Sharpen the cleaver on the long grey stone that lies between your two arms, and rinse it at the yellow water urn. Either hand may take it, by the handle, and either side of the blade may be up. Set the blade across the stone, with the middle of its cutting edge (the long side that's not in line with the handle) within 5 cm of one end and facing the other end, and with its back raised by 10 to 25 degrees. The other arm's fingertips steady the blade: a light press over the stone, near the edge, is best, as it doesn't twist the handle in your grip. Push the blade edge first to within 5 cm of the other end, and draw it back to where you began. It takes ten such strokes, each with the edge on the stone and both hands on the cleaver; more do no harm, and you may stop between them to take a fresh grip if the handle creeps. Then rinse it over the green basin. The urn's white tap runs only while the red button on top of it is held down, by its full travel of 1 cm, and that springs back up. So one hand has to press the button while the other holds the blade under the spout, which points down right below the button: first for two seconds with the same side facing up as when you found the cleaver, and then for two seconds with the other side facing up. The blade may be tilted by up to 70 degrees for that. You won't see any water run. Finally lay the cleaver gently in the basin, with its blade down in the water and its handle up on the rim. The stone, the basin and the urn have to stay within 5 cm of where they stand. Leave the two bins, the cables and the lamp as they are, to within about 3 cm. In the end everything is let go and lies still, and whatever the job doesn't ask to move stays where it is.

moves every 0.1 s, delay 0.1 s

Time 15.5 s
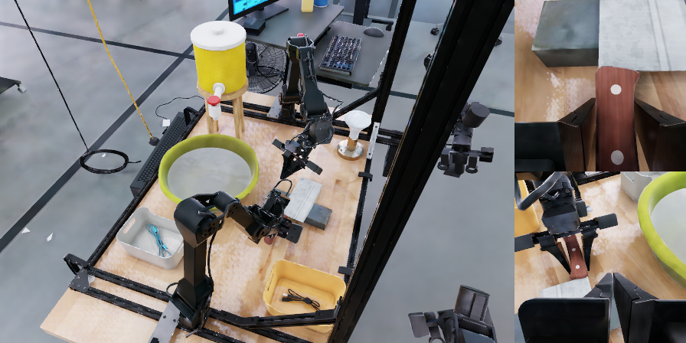C547 R517713434445563445428499570000 L516740415528574561590502457027

R487527487 L479492504505495511490
R488525488 L473491505506494514490
R489525488 L470489505507493516490
R491521489 L469489507506494514490
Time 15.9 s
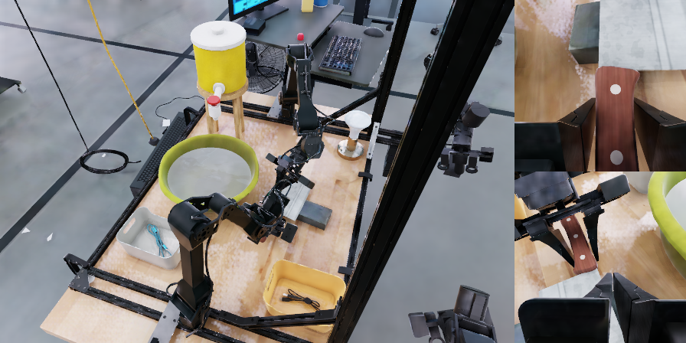C547 R512724430445563445428499570000 L507737417510573567591521464027

R492518491499500501500 L469491508505495511490
R495512494 L472494509503497506490
R496510496 L475496509503498503490
R498507497 L482498506
